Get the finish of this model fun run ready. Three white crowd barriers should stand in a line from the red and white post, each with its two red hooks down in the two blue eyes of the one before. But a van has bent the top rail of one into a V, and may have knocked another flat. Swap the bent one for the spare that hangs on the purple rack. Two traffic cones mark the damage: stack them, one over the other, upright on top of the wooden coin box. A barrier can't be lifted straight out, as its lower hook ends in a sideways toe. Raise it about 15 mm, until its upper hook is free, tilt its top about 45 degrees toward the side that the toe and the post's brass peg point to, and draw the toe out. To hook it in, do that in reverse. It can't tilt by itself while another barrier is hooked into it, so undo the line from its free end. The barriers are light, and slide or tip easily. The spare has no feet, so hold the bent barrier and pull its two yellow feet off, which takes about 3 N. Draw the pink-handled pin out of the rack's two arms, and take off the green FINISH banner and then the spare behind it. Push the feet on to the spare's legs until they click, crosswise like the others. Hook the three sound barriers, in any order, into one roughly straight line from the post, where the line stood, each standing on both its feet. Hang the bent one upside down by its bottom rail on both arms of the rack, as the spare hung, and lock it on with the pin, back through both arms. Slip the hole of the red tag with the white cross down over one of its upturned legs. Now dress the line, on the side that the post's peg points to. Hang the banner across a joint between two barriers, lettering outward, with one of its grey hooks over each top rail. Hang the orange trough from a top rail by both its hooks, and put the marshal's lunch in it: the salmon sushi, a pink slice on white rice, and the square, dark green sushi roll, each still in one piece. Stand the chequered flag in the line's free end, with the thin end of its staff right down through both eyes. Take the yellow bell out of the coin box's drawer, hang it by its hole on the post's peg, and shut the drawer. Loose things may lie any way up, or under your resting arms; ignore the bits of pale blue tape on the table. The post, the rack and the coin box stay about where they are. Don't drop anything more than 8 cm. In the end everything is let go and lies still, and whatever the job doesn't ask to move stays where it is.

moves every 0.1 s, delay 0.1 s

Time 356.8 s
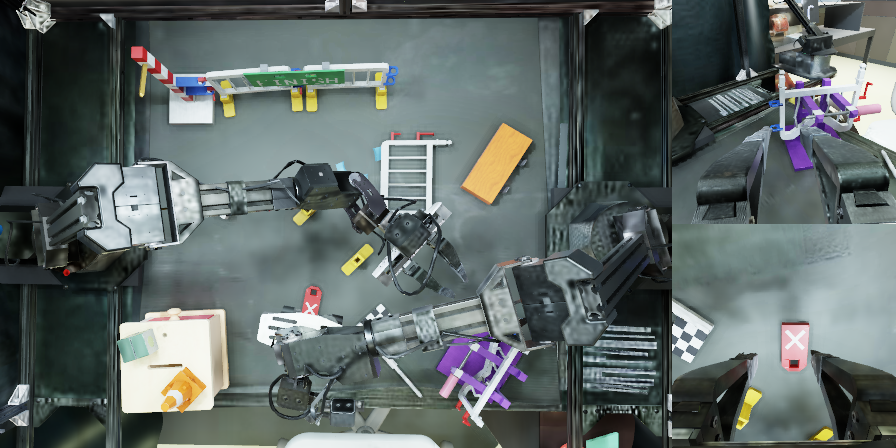C589 R484705209502600505598499483045 L547674229575500434434494425021

R490493509 L504493505498499497500
R492493507500501502500 L502493502498499498500
R494493505 L501495502497499499500
R494493505 L500495501
R493493505 L501495502
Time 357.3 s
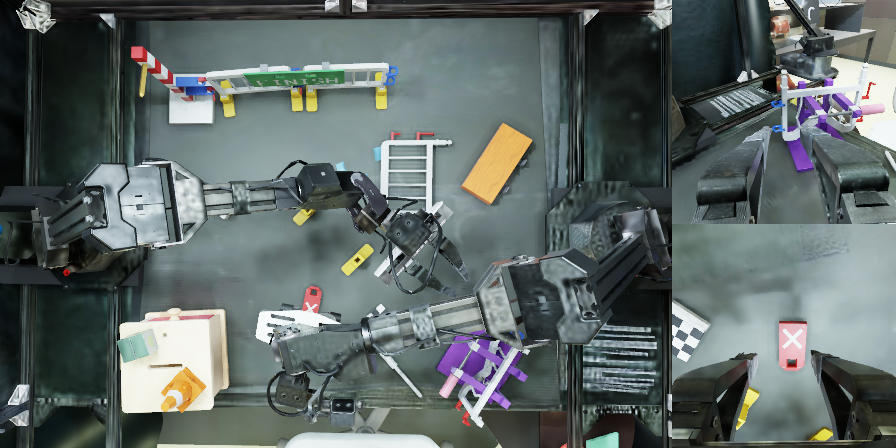C589 R484706210502600505598499483045 L548675229575499434434495425021

R493492505 L500495501
R493493505 L500496500
R493493505 L500495501
R493492506 L500496501
R494492504 L500496501
R495494504 L500495501
R496494504 L500496500
R496494504 L500496501
R496494504 L500496501
R496494504 L500496501
R496494504 L500496501
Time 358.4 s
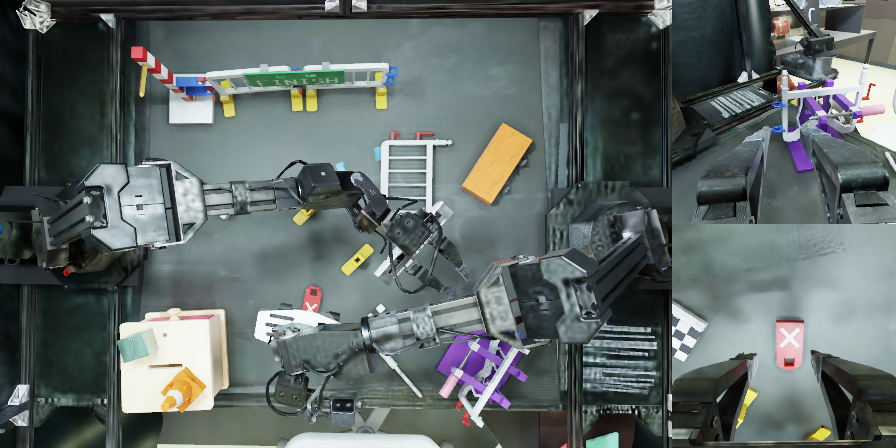C589 R483706210501600505598500483045 L548674229575499434434494425021

R496494503 L500497501
R496494503 L500498501
R497494503
R497494502
R497495502
R497494502
R497494502
R497495502
R497494502
R498495501
